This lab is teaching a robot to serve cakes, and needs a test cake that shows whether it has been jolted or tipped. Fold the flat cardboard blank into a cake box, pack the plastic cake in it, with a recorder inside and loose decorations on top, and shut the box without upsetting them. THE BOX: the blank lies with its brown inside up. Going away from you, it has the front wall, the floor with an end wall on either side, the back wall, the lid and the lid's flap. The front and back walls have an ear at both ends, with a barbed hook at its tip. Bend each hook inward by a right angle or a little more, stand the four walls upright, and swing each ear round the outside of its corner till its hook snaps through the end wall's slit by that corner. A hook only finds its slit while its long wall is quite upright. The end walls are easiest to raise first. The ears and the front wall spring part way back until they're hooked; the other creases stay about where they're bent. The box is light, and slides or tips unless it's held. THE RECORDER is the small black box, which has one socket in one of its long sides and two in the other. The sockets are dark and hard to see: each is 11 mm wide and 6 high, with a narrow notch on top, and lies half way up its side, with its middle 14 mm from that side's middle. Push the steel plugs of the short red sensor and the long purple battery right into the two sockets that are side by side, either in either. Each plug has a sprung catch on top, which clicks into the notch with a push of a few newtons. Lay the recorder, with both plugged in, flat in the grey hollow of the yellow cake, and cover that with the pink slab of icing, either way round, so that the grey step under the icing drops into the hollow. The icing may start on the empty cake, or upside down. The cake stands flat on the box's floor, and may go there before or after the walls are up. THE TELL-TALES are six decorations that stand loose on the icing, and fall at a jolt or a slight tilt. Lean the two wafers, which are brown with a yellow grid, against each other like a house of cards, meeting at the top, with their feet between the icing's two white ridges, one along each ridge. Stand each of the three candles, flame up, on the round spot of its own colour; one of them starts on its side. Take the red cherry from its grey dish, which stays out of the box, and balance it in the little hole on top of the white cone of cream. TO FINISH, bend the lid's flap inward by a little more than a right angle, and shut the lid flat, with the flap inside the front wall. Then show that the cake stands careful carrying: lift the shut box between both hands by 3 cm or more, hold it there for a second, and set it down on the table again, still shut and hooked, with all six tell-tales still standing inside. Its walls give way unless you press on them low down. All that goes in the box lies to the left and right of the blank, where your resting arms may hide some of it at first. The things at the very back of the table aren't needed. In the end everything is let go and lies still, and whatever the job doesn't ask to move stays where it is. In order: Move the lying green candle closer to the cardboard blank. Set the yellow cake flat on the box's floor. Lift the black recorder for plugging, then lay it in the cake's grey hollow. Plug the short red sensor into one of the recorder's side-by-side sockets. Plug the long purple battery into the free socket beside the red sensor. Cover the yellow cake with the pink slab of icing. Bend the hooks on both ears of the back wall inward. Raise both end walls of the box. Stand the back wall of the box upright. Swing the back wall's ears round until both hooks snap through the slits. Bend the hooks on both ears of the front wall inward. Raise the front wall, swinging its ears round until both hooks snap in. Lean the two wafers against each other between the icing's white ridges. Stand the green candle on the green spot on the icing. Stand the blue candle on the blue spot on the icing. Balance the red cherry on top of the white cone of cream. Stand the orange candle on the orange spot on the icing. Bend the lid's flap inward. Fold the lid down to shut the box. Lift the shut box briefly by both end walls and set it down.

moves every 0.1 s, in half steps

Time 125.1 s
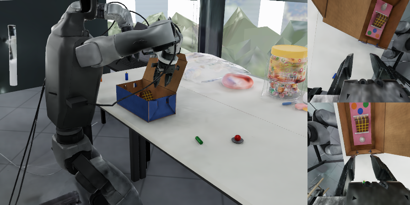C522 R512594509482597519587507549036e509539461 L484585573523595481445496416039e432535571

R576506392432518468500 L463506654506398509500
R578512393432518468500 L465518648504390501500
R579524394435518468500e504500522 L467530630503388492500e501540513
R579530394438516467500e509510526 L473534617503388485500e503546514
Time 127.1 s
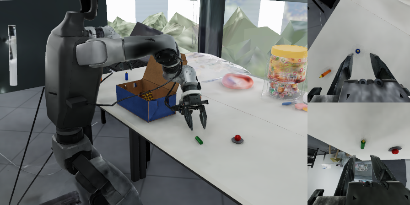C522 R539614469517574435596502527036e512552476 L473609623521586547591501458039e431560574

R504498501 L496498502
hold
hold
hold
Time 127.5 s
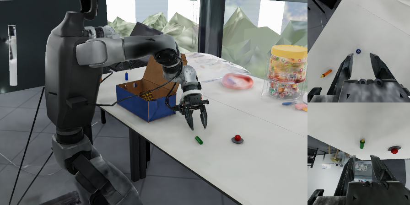C522 R539614469517574435596501527036e512552476 L472609623521585548591501458039e431560574

hold
R501510503 L498514506
R498522506 L495526511
R498520503 L494522513
R499518502 L497518512
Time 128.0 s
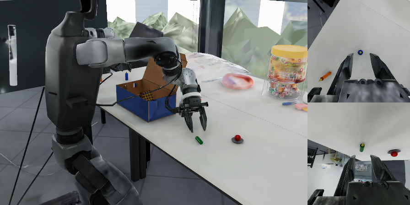C522 R539616470517574435596502527036e512554477 L471612625521586547591501458039e432561574

R498518499 L499520509
R498522499 L500520510e513520495
R498516499 L499514509e509518497
R499514497 L498512506
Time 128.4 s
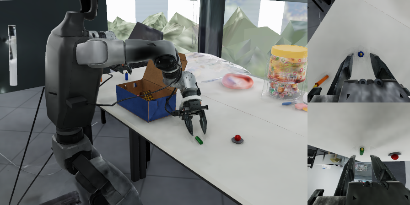C522 R539619469517574435596501527036e512556477 L471616626521586547591501458039e435563573

R499514497 L500510507
R498516496 L503516502
R498514496 L502512504
R498512496 L502510504
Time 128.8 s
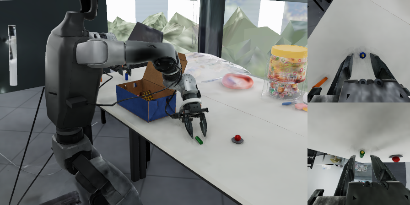C522 R539621469517574435596501527036e512558477 L471618627521586547591501459039e436564573

R499508497 L503506502
R498506499 L503502502
R498504499
R497504498
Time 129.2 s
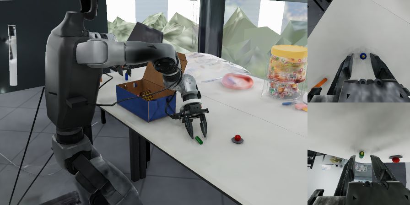C522 R540622469517574435596501527036e512558477 L471619627521586547591501459039e437564573

R497504498502498501464 L503500499502502501467
R497504498502498501464 L503500499503502499467
R497504498501500503480 L504500501503502499481
R497502498499500502490 L500500500500500500492
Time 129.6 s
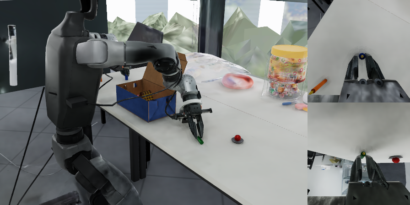C522 R540622469518574435596501527011e512558477 L471619627521585548591502458014e437564573

R498502499499500502490 L500500500500500500492
R498502499500500500490 L501500498498502499492
hold
hold
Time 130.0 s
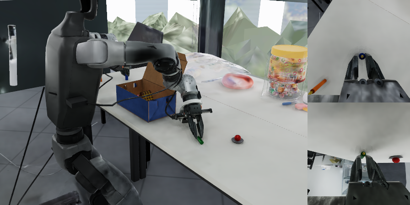C522 R540622469518574435596501527011e512558477 L472619627522585548591501458014e437564573

R497502498
hold
hold
R498486499 L498484499
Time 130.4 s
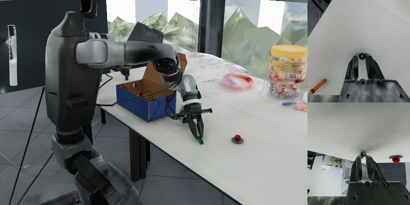C522 R540622469518574435596501527011e512557476 L471618627521585548590501457014e436564573

R497470501 L498468499
R486444524523502506490 L506458466500524500490
R476428546545504509490 L513460431498548499490
R453418579572504515490 L523454388498580496490
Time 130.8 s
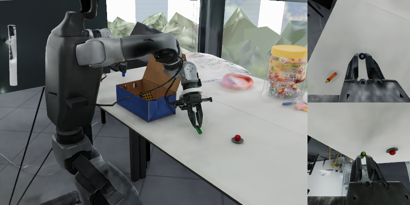C522 R537612472514585449597499525011e512548469 L469612622526585545582505443014e426561574

R436418609587502518490 L536450358495598494490
R428418630597502518490 L534446339496610495490
R426418641598502516490 L531446334496614495490e443462488
R423424648595502514490 L520448342499612497490e459466486
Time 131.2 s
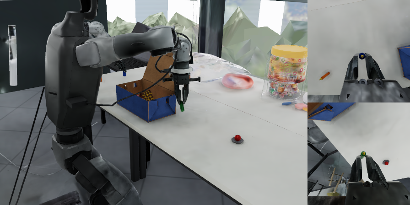C522 R526600492503600501598497519011e509542456 L472604595548586515531500405014e413554573

R419428651593504513490 L520444354501608496490
R418442652587506511490 L515448379503590495490
R415448653583506510490 L511460399501576496490
R415468653571506510490 L508470431501554496490
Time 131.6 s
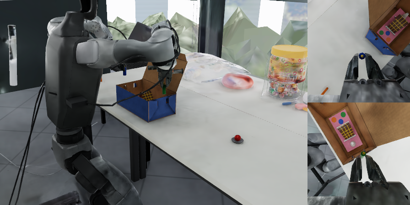C522 R512595516497588547599497513011e510549456 L474596573550585487477499403014e410549572

R414482652564508510490e521576551 L506478456502536497490
R418504642552510509490e518590573 L502490479501518498490
R428514635543512508490 L502494494501506498490
R449524610529512503490 L503496502
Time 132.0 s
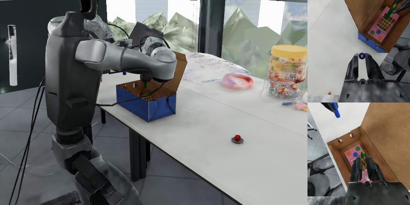C522 R495599541493572569600501509011e512563468 L474595569549585481466499406014e411549572

R465542587516512501490 L503496502
R492540550509510497490 L503496502
R503532524507506497490 L503496502
R509512508505504496490 L504496501
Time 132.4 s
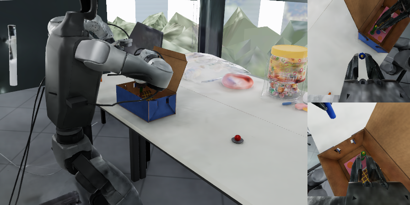C522 R492608548497570572600501503011e510571475 L475594569549585481466499406014e411549572

R500496510 L503496502
R499488509
R500488507
R500486507
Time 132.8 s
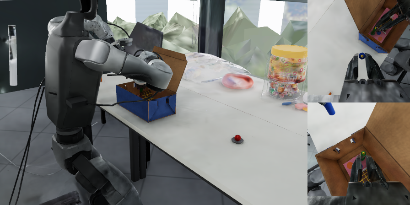C522 R492609549497569572600501503011e509572475 L475594569550585482466500406014e411549572

R500486507
R500488507
R499490504
R499492504
